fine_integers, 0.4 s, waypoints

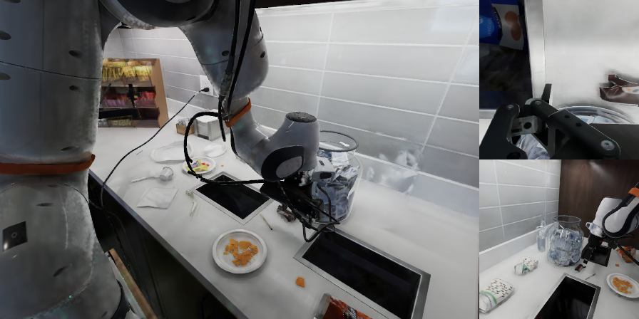R 541 -74 42, 17 1 -98, -5 100 0, 88. Camera 26 -349 550, 61 63 -48, 72 -70 -1
54105,-7396,4213,-783,29667,121,8780

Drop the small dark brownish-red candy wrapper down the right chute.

55202,-2018,5143,-432,28657,40,8780
